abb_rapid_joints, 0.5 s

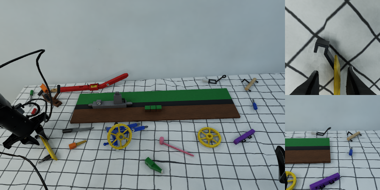R joints -6 0 -1 9 14 -10, 181 -305 178, 99 -6 -15, -5 -100 5, 100. L joints 26 109 -64 -18 47 -6, 335 406 20, 12 -15 -98, 67 -72 19, 26. Camera -9 26 550, 72 3 -70, 0 -100 -5
T_ROB_R: MoveAbsJ [-5.6,0.2,-0.8,8.9,13.8,-10.1], vmax, fine, tool0;
T_ROB_R: g_MoveTo 99.8;
T_ROB_L: MoveAbsJ [26.4,108.8,-64.2,-17.8,47.1,-5.6], vmax, fine, tool0;
T_ROB_L: g_MoveTo 25.7;

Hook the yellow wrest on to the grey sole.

T_ROB_L: MoveAbsJ [25.9,109.0,-63.5,-17.9,46.0,-4.1], vmax, fine, tool0;
T_ROB_L: g_MoveTo 26.6;
